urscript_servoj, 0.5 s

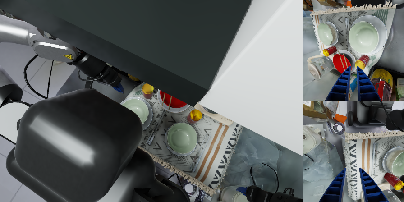R joints 61 -85 -48 -98 67 -77 -110, 155 -510 177, -5 25 -97, 2 97 25, 29. L joints -99 95 -88 -137 -64 -47 33, 258 111 257, 1 -49 -87, -4 87 -49, 12. Camera 89 -132 963, 26 15 -96, 50 -87 0
servoj([1.0666, -1.4864, -0.8293, -1.7029, 1.1733, -1.3491, -1.9167]) # right
rq_move(182) # right
servoj([-1.7225, 1.6597, -1.5387, -2.3859, -1.1129, -0.8262, 0.5768]) # left
rq_move(224) # left

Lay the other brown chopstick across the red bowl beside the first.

rq_move(180) # right
servoj([-1.7146, 1.7373, -1.5089, -2.3356, -0.9645, -0.9289, 0.7588]) # left
rq_move(226) # left
